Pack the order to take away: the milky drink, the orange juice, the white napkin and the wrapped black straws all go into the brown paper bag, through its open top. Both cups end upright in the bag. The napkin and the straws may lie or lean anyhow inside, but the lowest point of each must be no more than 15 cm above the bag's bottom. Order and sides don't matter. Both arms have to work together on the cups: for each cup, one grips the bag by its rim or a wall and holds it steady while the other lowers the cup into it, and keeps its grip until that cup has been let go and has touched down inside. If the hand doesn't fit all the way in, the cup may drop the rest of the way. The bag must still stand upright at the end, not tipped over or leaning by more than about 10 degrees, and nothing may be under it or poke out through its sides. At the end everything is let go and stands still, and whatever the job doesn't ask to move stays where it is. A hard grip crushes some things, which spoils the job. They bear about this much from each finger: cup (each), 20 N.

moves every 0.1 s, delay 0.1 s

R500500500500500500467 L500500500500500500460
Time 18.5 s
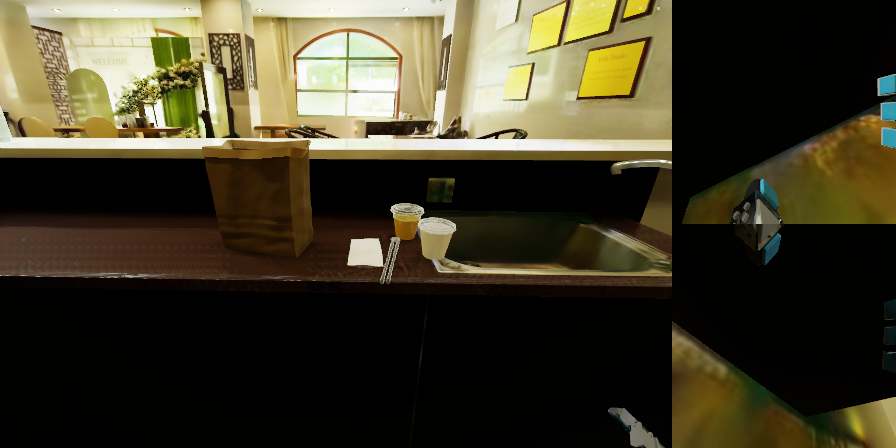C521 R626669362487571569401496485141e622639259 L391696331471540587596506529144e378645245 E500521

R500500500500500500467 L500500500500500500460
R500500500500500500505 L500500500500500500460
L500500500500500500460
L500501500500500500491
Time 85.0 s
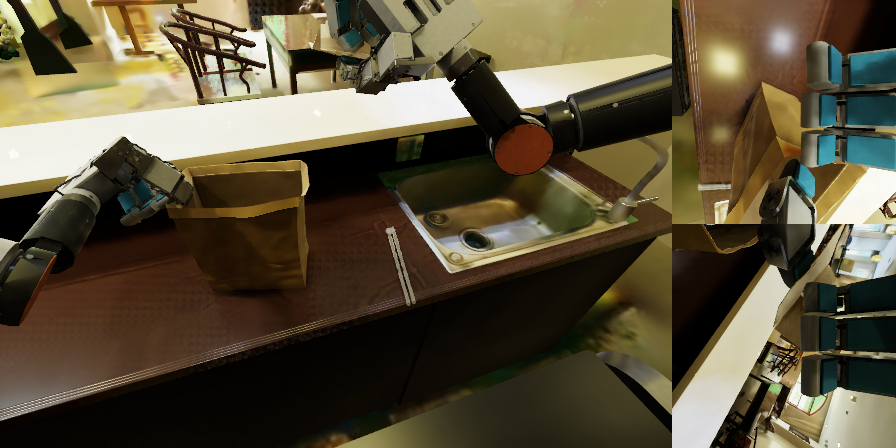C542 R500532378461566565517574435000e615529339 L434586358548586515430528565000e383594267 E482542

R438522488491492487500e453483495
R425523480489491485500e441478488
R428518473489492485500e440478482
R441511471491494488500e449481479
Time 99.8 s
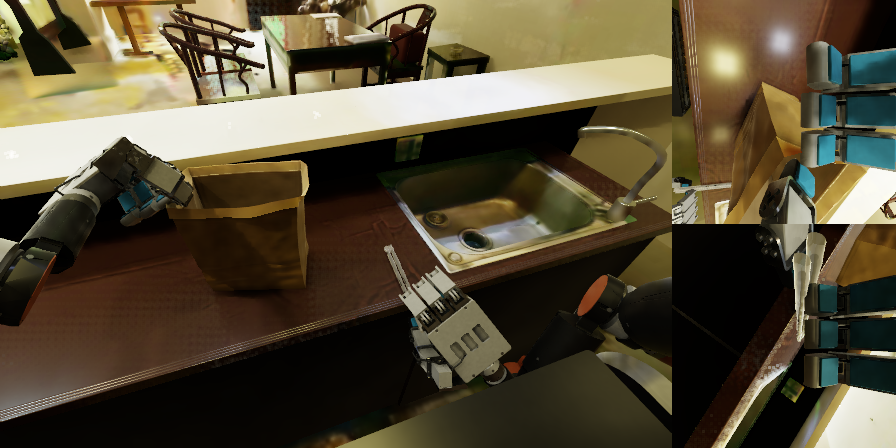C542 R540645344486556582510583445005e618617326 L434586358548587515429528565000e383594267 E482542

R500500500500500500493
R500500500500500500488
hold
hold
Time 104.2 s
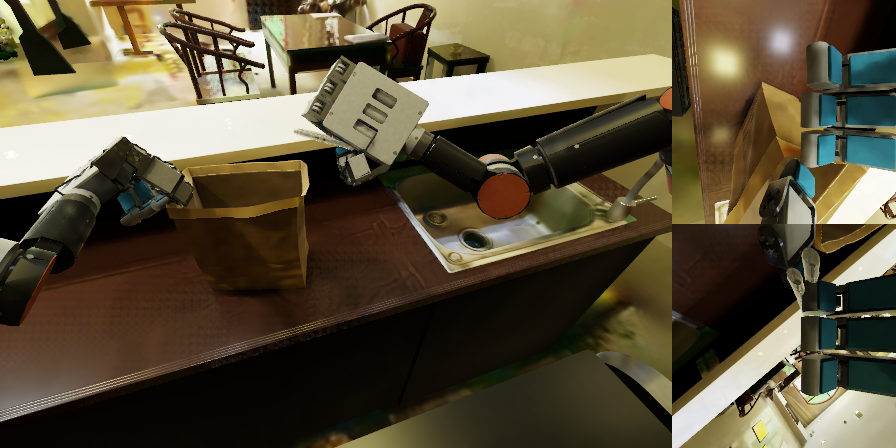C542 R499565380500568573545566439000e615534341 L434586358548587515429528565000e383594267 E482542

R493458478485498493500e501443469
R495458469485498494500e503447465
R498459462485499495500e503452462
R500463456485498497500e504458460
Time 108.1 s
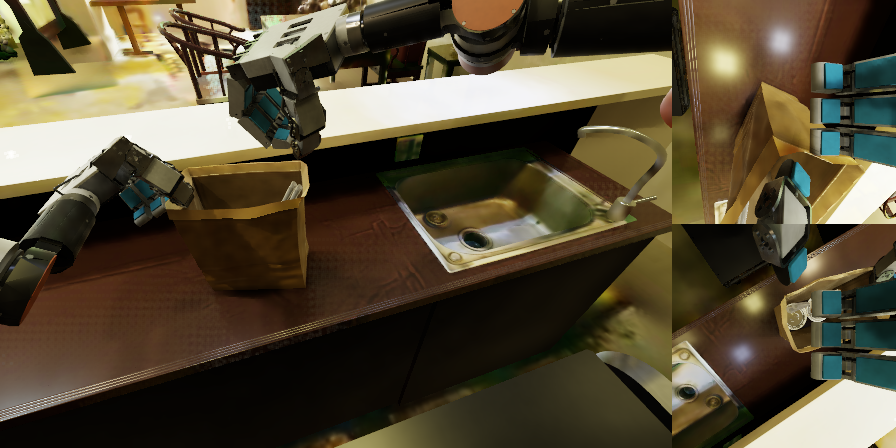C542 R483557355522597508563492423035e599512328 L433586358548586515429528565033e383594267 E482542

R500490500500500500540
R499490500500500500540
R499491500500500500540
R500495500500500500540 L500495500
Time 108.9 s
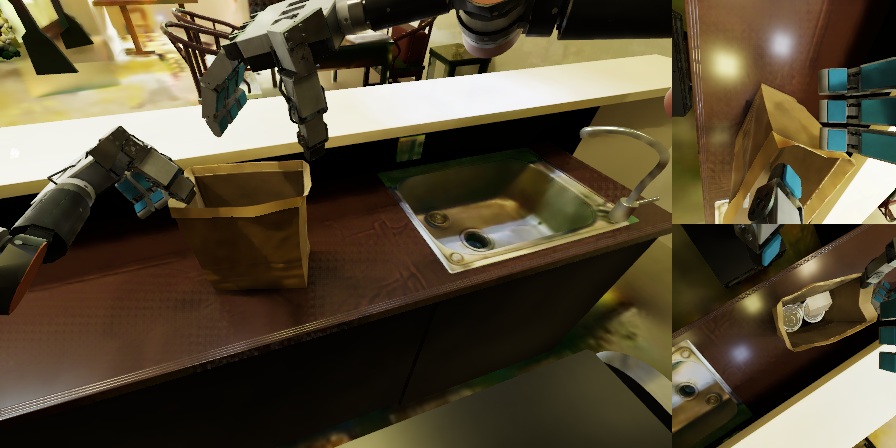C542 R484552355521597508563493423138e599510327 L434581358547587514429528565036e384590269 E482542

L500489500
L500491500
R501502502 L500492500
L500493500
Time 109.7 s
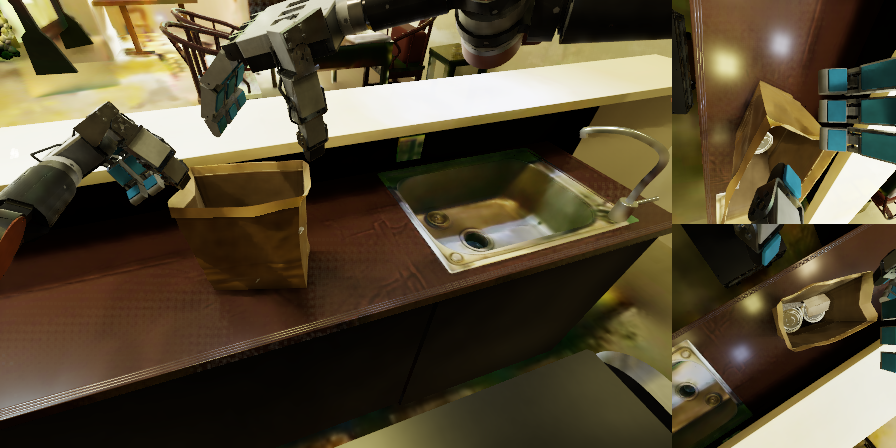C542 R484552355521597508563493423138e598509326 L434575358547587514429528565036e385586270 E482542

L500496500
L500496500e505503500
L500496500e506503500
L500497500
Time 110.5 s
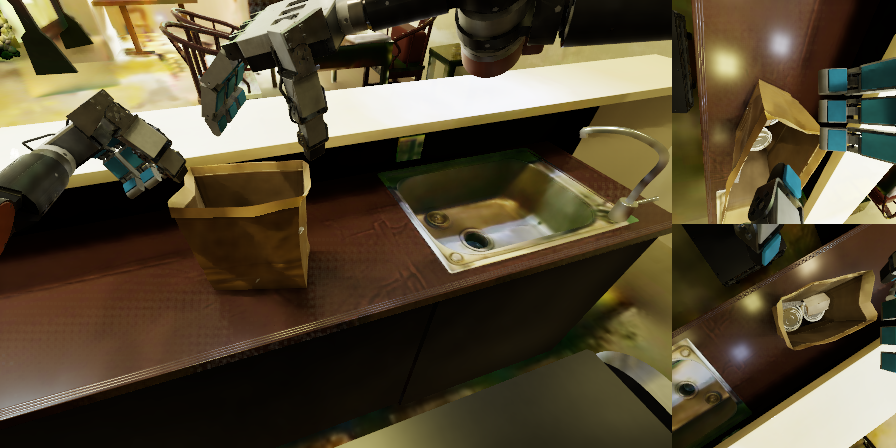C542 R484552355521598508563493423138e598508325 L434571358547587514429528565036e387585271 E482542

L500498500
L500498500
L500498500
L500498500
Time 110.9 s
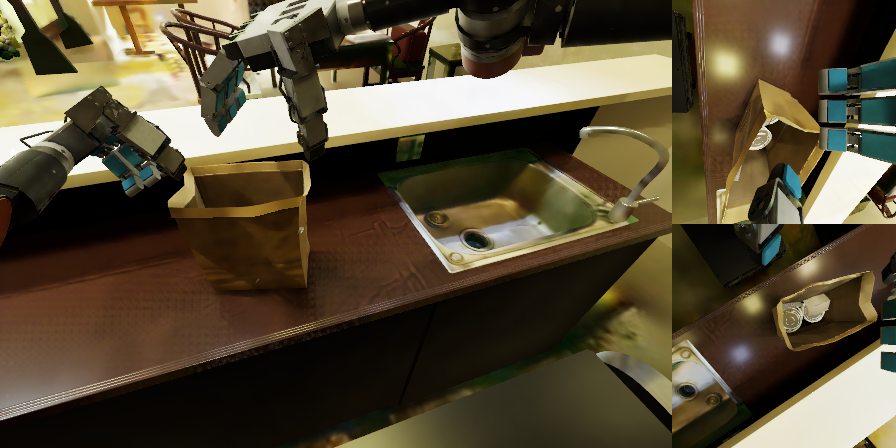C542 R484552355521597508563493423138e598508325 L433570358547587514429528565036e388585271 E482542

L500497500e505503500
L500497500e505503500
hold
L500498500
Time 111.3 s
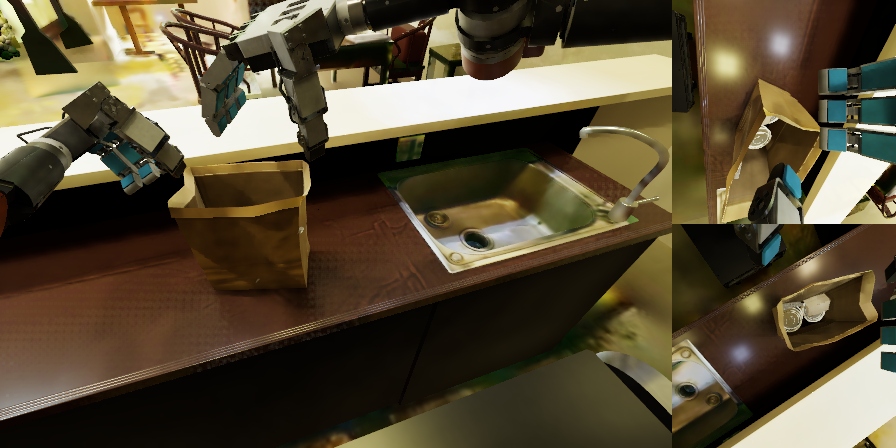C542 R484552355521597508563493423138e598508325 L433569358547587514429528565036e389585271 E482542

hold
hold
hold
hold
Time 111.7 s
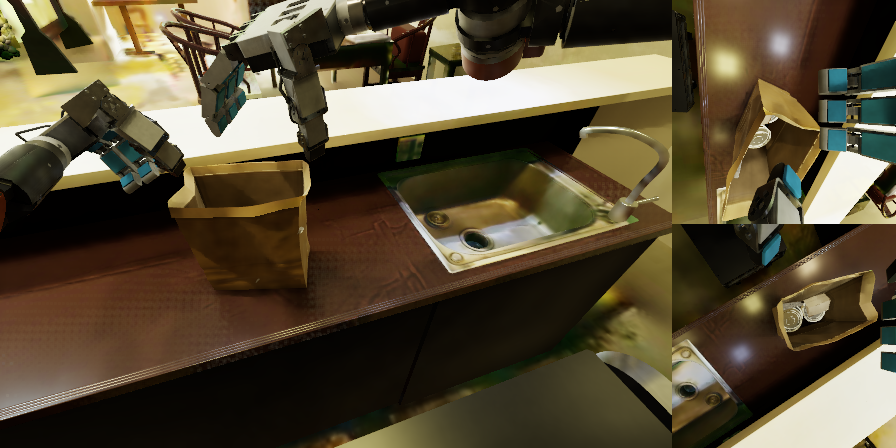C542 R484552355521597508563493423138e598508325 L433569358547587514429528565036e389585271 E482542

hold
hold
hold
hold
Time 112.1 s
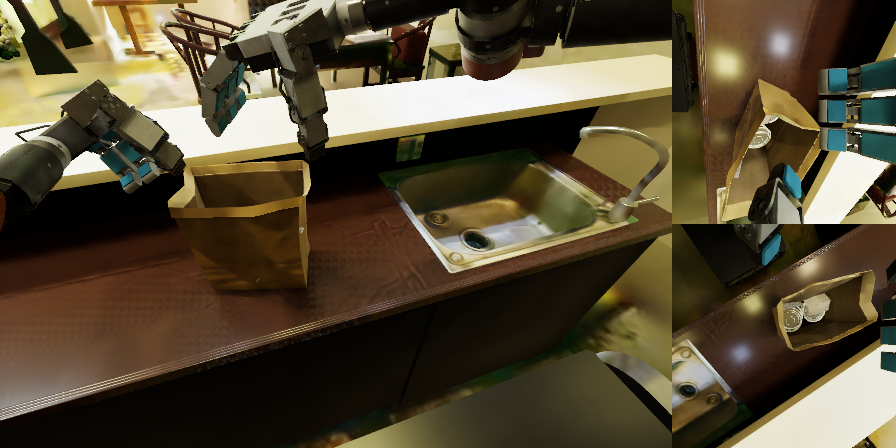C542 R484552355521597508563493423138e598508325 L433569358547587514429528565036e389584271 E482542

hold
hold
hold
hold
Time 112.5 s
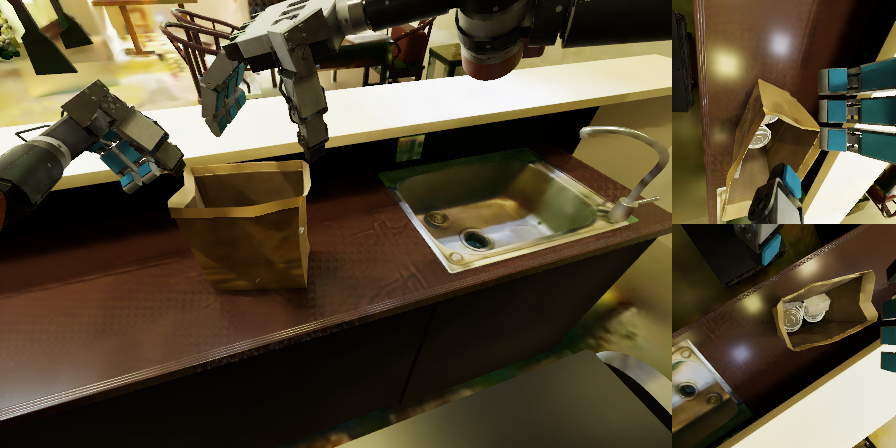C542 R484552355521597508563493423138e598508325 L433569358547587514429528565036e389584271 E482542

hold
hold
hold
hold
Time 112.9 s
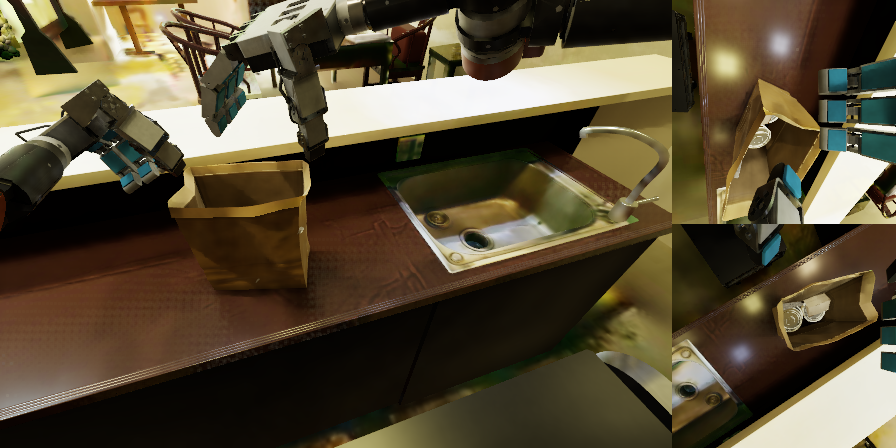C542 R484552355521597508563493423138e598508325 L433569358547587514429528565036e389584271 E482542

done
